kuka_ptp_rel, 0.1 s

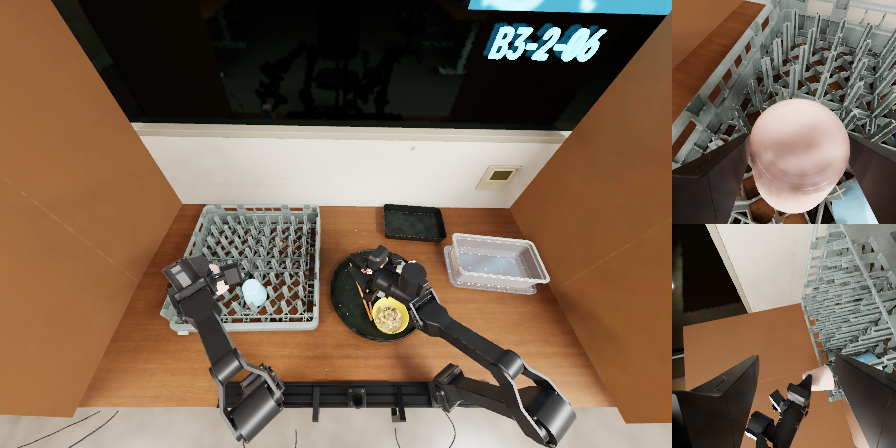R joints 33 70 35 27 -20 97, 299 15 257, 61 78 -12, -20 1 -98, 52. L joints 42 70 50 -22 14 14, 292 449 189, 69 29 -66, 38 -93 -1, 59. Camera -77 79 901, 63 -2 -78, 0 -100 2

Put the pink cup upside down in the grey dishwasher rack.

R: PTP_REL {A1 -0.10, A2 2.25, A3 3.08, A4 -4.30, A5 1.15, A6 -0.20}
R: GRIP(51.9)
L: GRIP(47.8)
